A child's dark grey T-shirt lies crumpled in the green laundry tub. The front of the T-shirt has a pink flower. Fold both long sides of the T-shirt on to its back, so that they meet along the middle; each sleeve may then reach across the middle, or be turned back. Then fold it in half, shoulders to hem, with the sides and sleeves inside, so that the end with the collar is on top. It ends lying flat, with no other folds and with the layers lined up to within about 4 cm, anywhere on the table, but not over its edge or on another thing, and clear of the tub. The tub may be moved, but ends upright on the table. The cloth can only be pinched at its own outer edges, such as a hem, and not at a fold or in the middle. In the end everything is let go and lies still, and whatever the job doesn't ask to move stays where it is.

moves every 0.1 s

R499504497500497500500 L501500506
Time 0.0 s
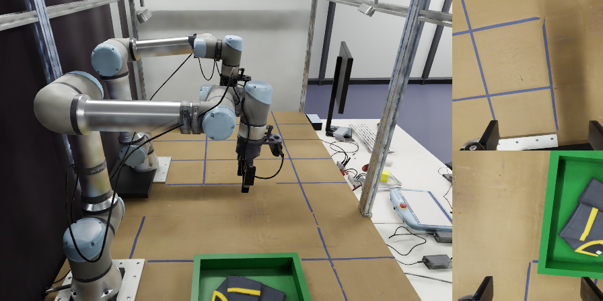C529 R512646461489599501511503401088 L497636589490599505488504401087

R498507495500494500500 L501500512
R495518487500485500493 L503501530
R493527479500477499493 L505501547
R489539470500467499486 L507501568
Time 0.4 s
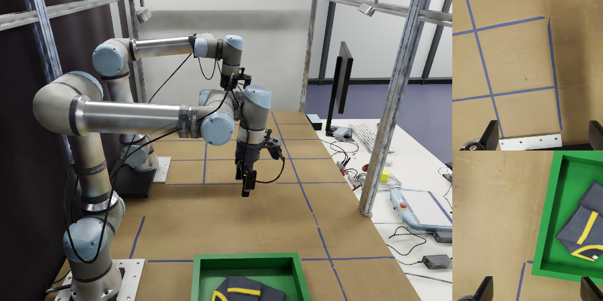C529 R511649459489599500522503402086 L498637595490599505488504401087

R487548463500459498486 L508502584
R485555458500453498483 L509502596
R484559455500450498485 L510503603
R483561453500448498483 L510503607
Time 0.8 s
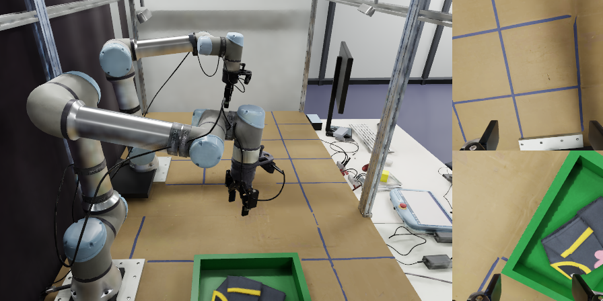C529 R508662449491600497555502417071 L500637616490599505488504401087

R483562453500447499485 L510503608
R482562452499447499483 L510503609
R482563453499446499485 L510502610
R483563454499446498483 L510502610
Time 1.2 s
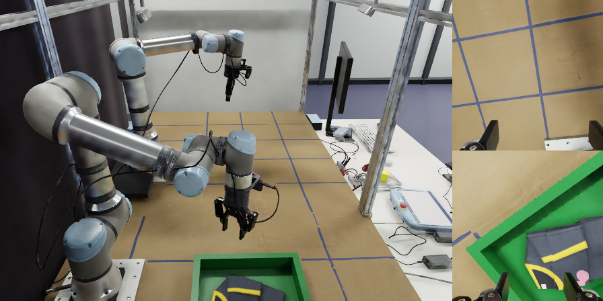C529 R505675439494600494583502444059 L502638639490599505488504401087

R483563456500446498485 L510502610
R486563463500457498489 L509502596
R488564470500467499491 L508502581
R492560480500479499500 L505501556
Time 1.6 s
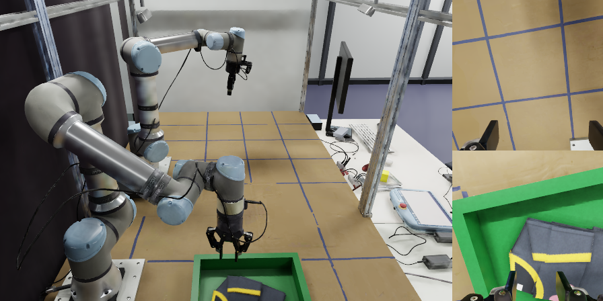C529 R501692429499600492599500484044 L503639665490599505488504401087

R495556488500488500500 L503501535
R497545494500494500500 L502500519
R498534497 L501500510
R499522499 L501500505
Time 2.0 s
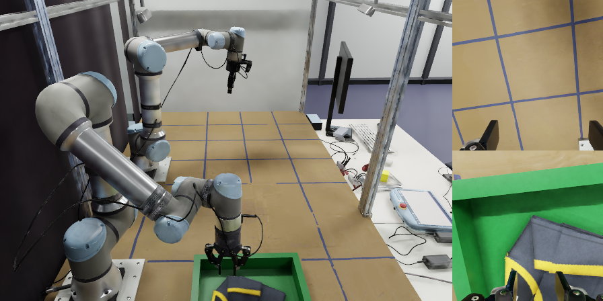C529 R500704426499600492600500492043 L504639672490599505488504401087

R499513499 L501500503
R500507500 L501500502
R500504500
R500502500
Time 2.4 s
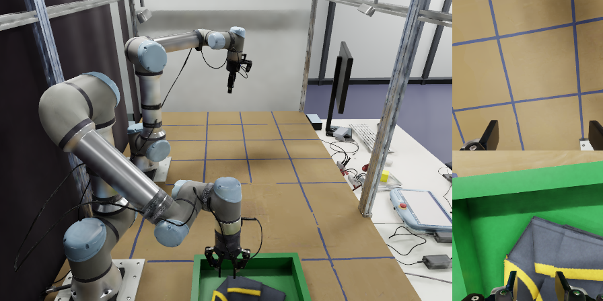C529 R500706426499600492600500492043 L504639672490599505488504401087

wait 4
R500501500
R500502500
R500503500
R500504500
R500504500
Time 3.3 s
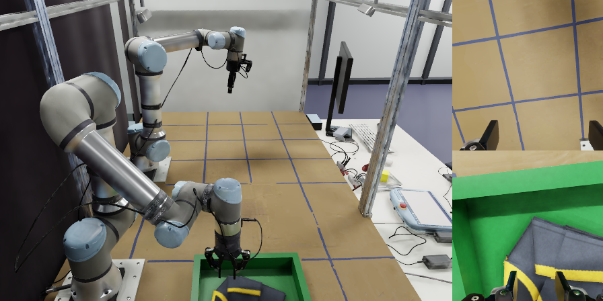C529 R500707426499600492600500492043 L504639672490599505488504401087

R500504500
R500504500
R500503501
R500503501
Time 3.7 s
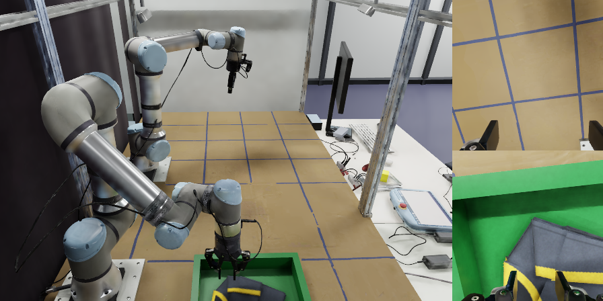C529 R500708426499600492600500492043 L504639672490599505488504401087

R500503501
R500503501
R500504501
R500504501
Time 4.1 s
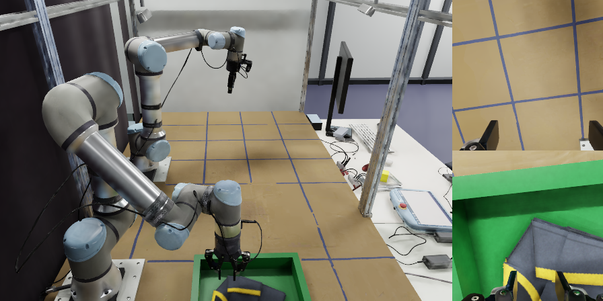C529 R500709426499600492600500492043 L504639672490599505488504401087

R500504501
R500504501
R501503501
R501503501
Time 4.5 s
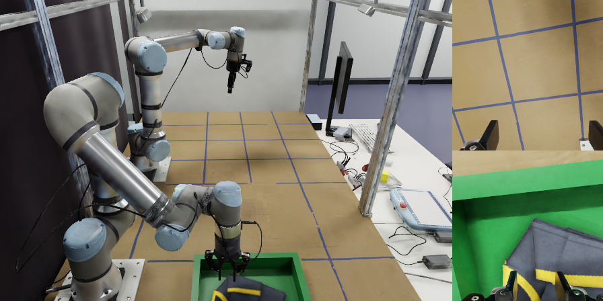C529 R500710426499600492600500492043 L504639672490599505488504401087

R501503501
R500503500
R500504500
R500504501
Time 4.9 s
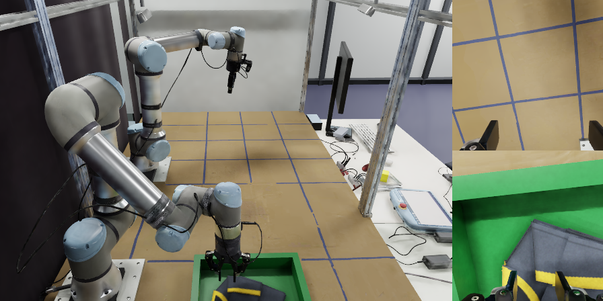C529 R500710427499600492600500492043 L504639672490599505488504401087

R500504501
R500504501
R500503501
R500503501
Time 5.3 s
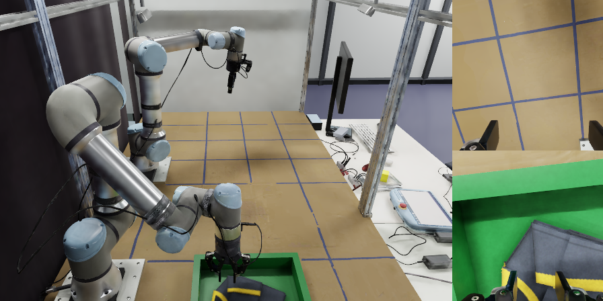C529 R500711427499600492600500492043 L504639672490599505488504401087

R500503501
R500504501
R500504501
R500504501
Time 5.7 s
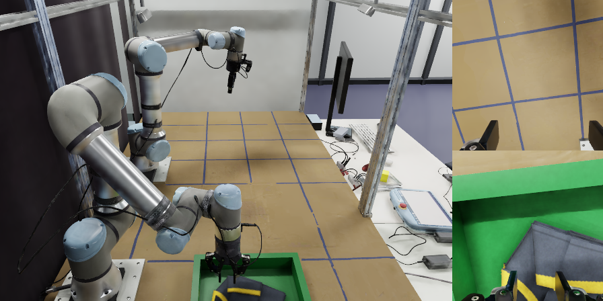C529 R500712427499600492600500492043 L504639672490599505488504401087

R501504500
R501504500
R501503500
R500503501
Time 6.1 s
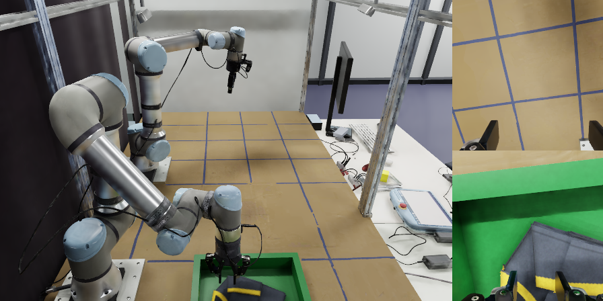C529 R500713427499600492600500492043 L504639672490599505488504401087

R500503501
R500503501
R500503501
R500503500
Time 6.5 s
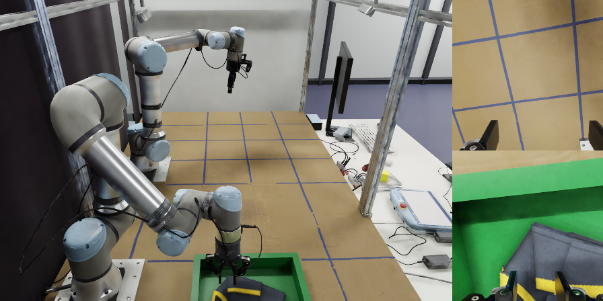C529 R500714427499600492600500492043 L504639672490599505488504401087

R500503500
R500503500
R500503500
R500504500
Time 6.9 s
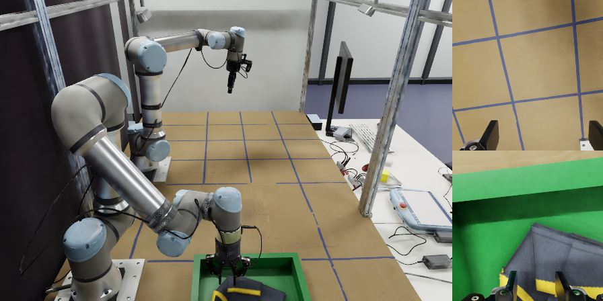C529 R500715427499600492600500492043 L504639672490599505488504401087

R500504500
R500503500
R500503500
R500503500
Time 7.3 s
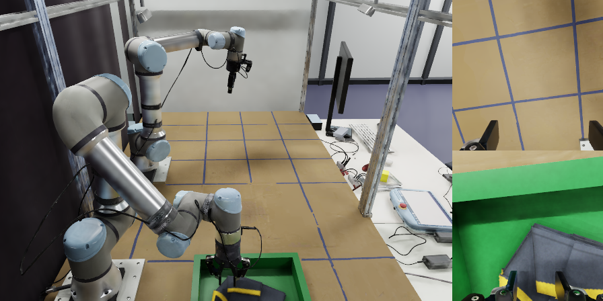C529 R500716427499600492600500492043 L504639672490599505488504401087

R500503500
R500503500
R500503500
R500503500
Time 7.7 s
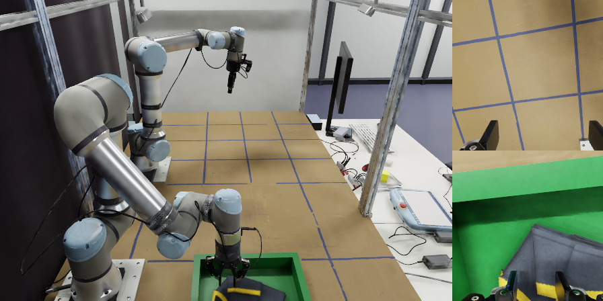C529 R500716427499600492600500492043 L504639672490599505488504401087

R500503500
R500504500
R500504500
R500504500
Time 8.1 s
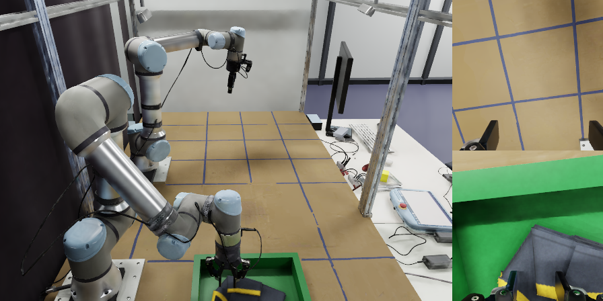C529 R500717427499600492600500492043 L504639672490599505488504401087

R500503500
R500503500
R500503500
R500503500
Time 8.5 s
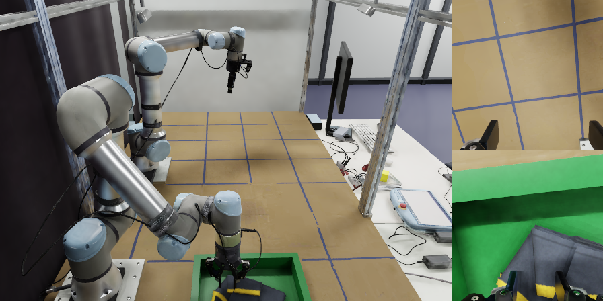C529 R500718427499600492600500492043 L504639672490599505488504401087

R500504500
R500504500
R500504500
R500503500
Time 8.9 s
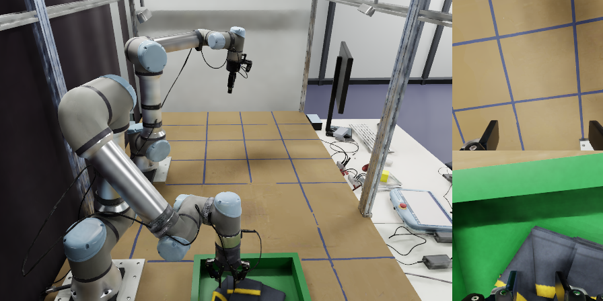C529 R500719427499600492600500492043 L504639672490599505488504401087

R500503500
R500503500
R500503500
R500503500
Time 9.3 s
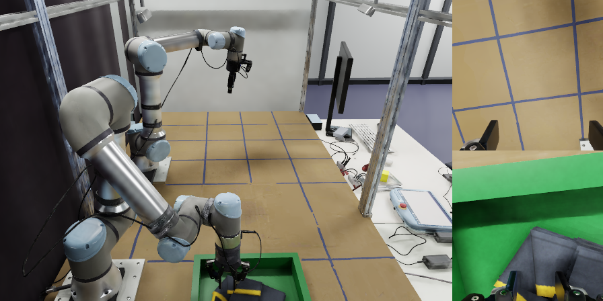C529 R500720427499600492600500492043 L504639672490599505488504401087

R500503500
R500503500
R500503500
R500502500
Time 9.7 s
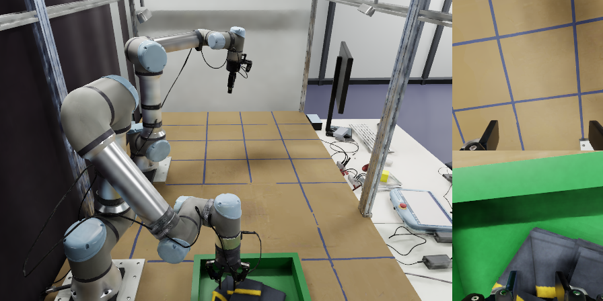C529 R500721427499600492600500492043 L504639672490599505488504401087

R500500500
R500498500
R500497500
R500496500
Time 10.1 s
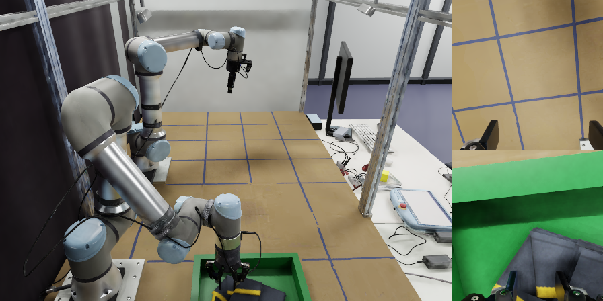C529 R500721427499600492600500492043 L504639672490599505488504401087

R500496500500500500460
R501496500500500500460
R501496500500500500460
R502497500
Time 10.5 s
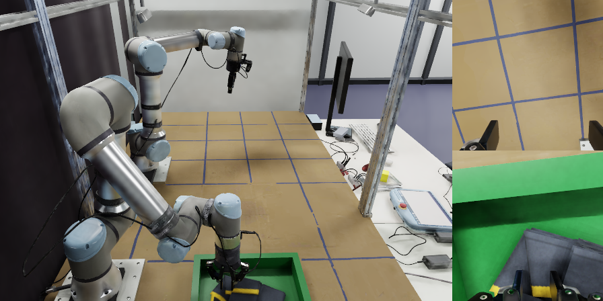C529 R500720427499600492600500492025 L504639672490599505488504401087

R501497500500500500469
R501498500500500500482
R501499500500500500488
R500500500500500500488
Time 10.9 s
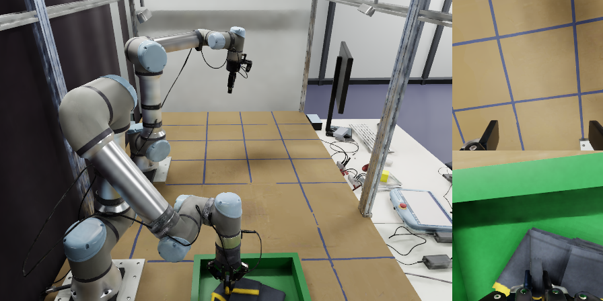C529 R500719427499600492600500492012 L504639672490599505488504401087

R500500500500500500488
hold
R500494500
R500488500499500500490
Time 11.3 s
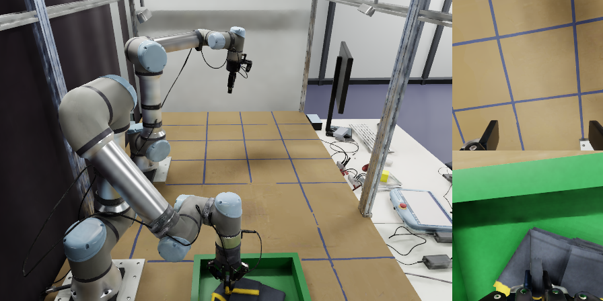C529 R500719427499600492600500492012 L504639672490599505488504401087

R500470500498500500490
R500453500497500500490
R500433499496500500490
R499417498495500500490
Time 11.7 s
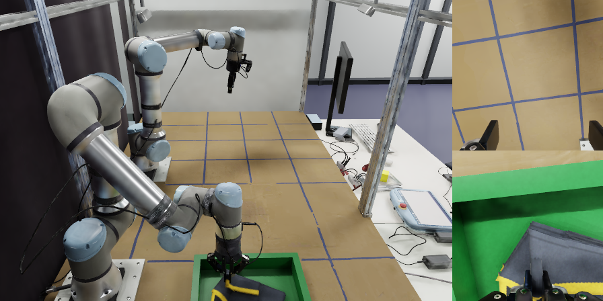C529 R501709427499600490600500492012 L504639672490599505488504401087

R499407493492507501490
R498401488490515502490
R497398483488524503490
R496397479487530503490
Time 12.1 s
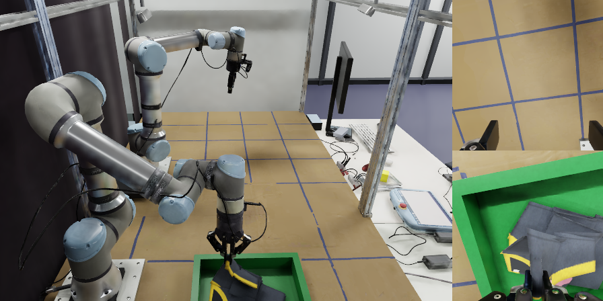C529 R501686424496598483598501482012 L504639672490599505488504401087

R496396476487534504490
R496396474487535505490
R496396473487536506490
R495396473487537507490
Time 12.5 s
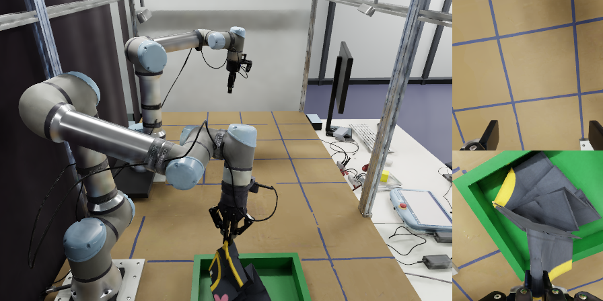C529 R500661418487596475589500454012 L504639672490599505488504401087

R495397473488537508490
R495397473490537508490
R496397473492537507490
R496397473494537506490
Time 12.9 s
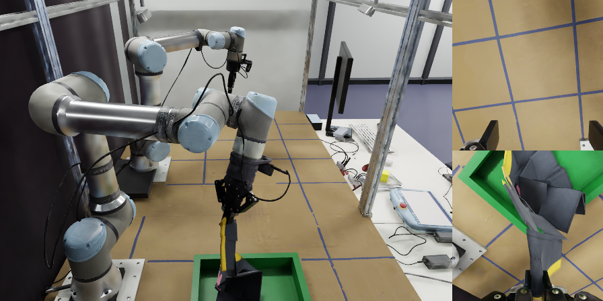C529 R500636412473592473571500429012 L504639672490599505488504401087

R496398473496538505490
R496398473497538505490
R496402474498537504490
R497406476499535503490
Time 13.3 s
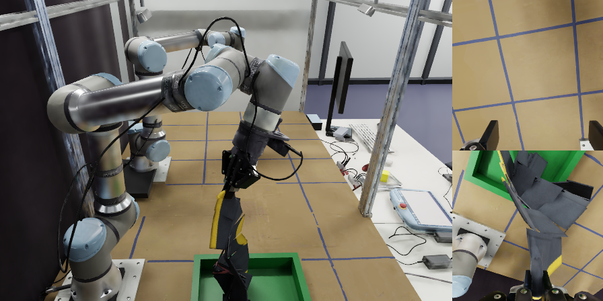C529 R499614406463591479549500413012 L504639672490599505488504401087

R497416478499532502490
R497424481500528501490
R498437484500524500490
R498448486500520500490
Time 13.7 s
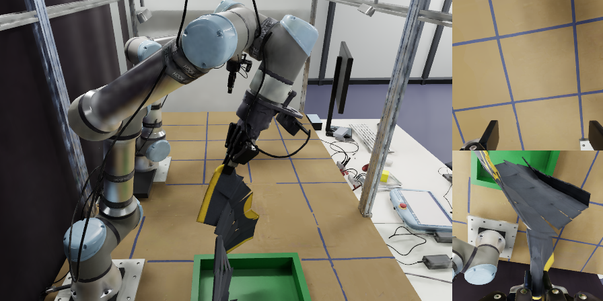C529 R499592401458590490523500403012 L504639672490599505488504401087

R499462489500515500490
R499472492500511500490
R500483494500507501490
R500491496500504501490
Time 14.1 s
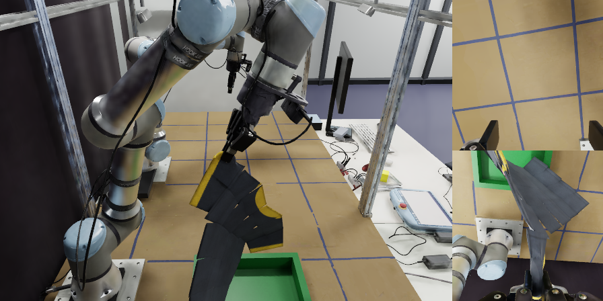C529 R498584399457590494513500401012 L504639672490599505488504401087

R500496498
R501499498
hold
hold
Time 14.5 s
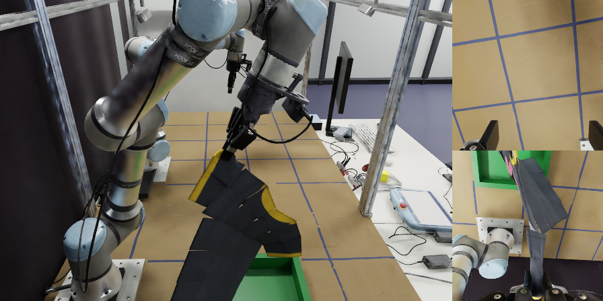C529 R498583399456590495511500401012 L504639672490599505488504401087

hold
hold
hold
hold
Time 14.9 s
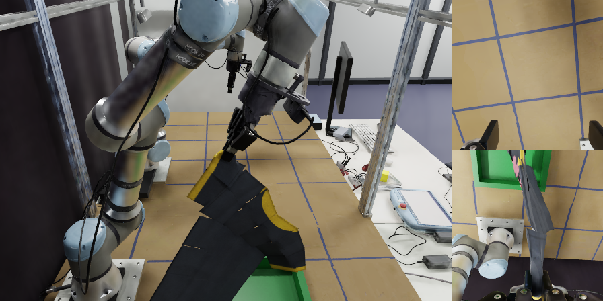C529 R499584398456590495511500401012 L504639672490599505488504401087

hold
hold
hold
hold
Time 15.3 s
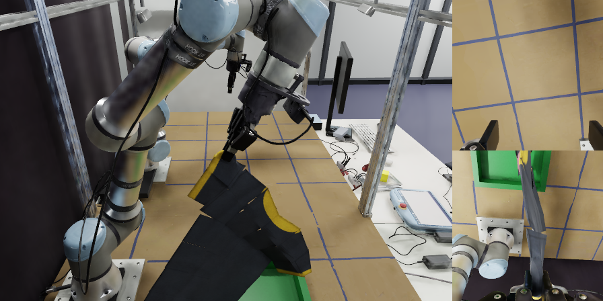C529 R499584398456590495511500401012 L504639672490599505488504401087

hold
hold
hold
hold
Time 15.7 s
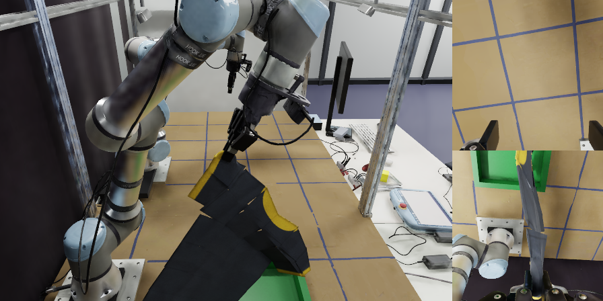C529 R499584398456590495511500401012 L504639672490599505488504401087

hold
hold
hold
hold
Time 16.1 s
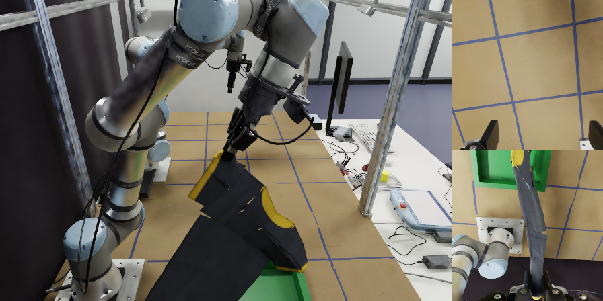C529 R499584398456590495511500401012 L504639672490599505488504401087

hold
hold
hold
hold
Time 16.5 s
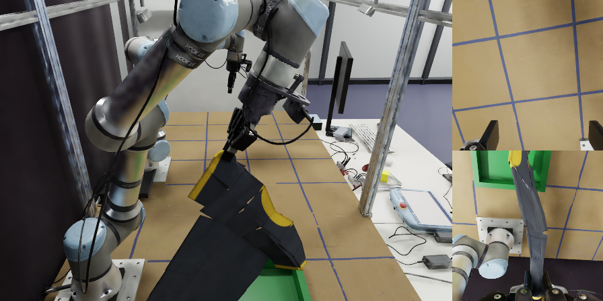C529 R499584398456590495511500401012 L504639672490599505488504401087

hold
hold
hold
hold
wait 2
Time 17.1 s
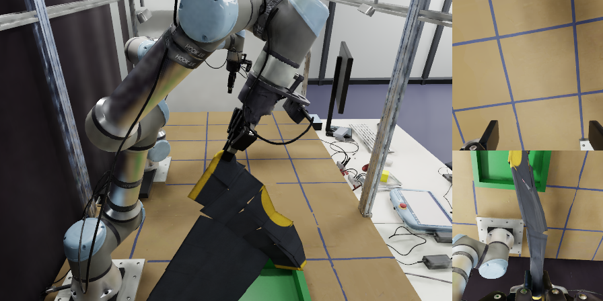C529 R499584398456590495511500401012 L504639672490599505488504401087

hold
hold
hold
hold
